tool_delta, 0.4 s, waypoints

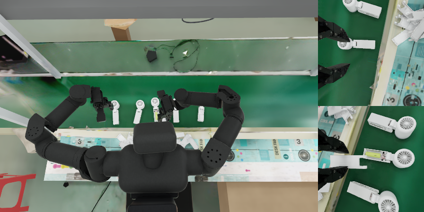R 20 1244 329, -10 98 -15, 95 13 27, 37. L -363 1185 387, -8 100 2, -98 -7 -19, 62. Camera 1323, -1 94 33, 100 1 0

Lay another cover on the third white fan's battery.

R548481505504508509489 L500500500500500500501
